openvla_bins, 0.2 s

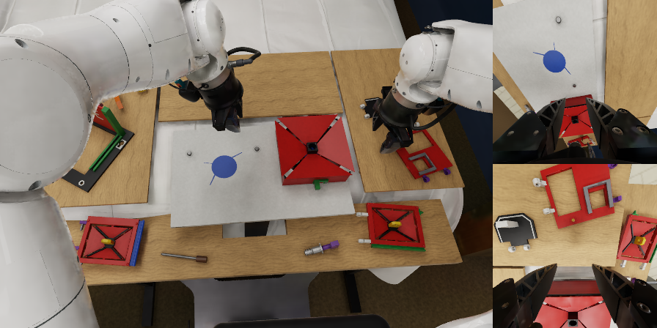R 309 -62 729, 1 44 90, 7 90 -44, 58. L -13 -98 683, 30 42 86, 9 -91 41, 33. Camera 735, 0 -44 -90

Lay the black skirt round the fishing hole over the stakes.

128 128 128 128 128 128 179 114 125 127 130 124 133 103
